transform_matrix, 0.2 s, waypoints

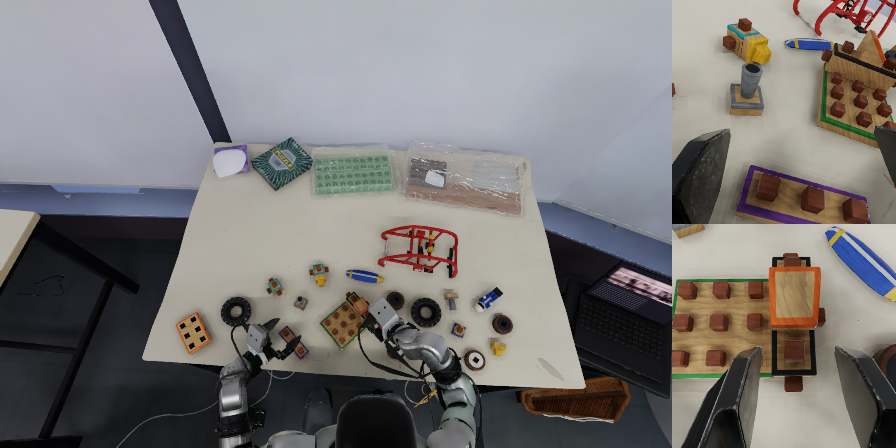R 306 -25 79, 53 47 -70, 67 -74 2, 41. L 262 202 68, 72 -63 -29, -56 -77 31, 81. Camera 71 60 1021, 48 2 -88, 4 -100 0
right matrix: 0.516 0.670 0.534 0.306 0.481 -0.742 0.467 -0.025 0.709 0.016 -0.705 0.079; gripper: 0.041
left matrix: 0.421 -0.556 0.717 0.262 0.061 -0.771 -0.634 0.202 0.905 0.311 -0.291 0.068; gripper: 0.081

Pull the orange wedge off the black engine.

right matrix: 0.511 0.674 0.534 0.306 0.481 -0.738 0.472 -0.024 0.712 0.016 -0.702 0.081
